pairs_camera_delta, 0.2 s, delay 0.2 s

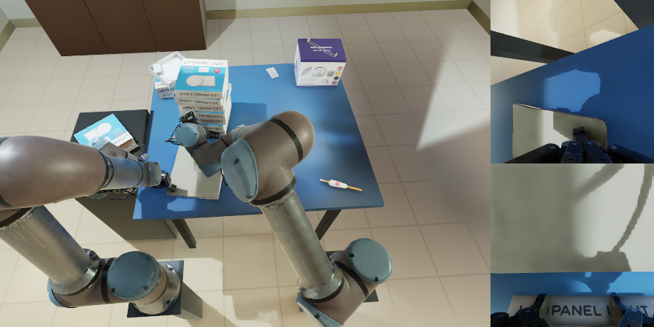R -166 -128 1212, 8 -13 99, -99 -9 7, 71. L -275 93 1069, 65 46 60, -75 28 60, 0. Camera 974, -1 -53 -85

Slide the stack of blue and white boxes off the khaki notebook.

R: position x=+5 y=+4 z=-8 rotation rx=-1.0 ry=-0.9 rz=+0.2 grip=-10 | L: position x=-2 y=+0 z=-1 rotation rx=-0.2 ry=-0.3 rz=+0.2
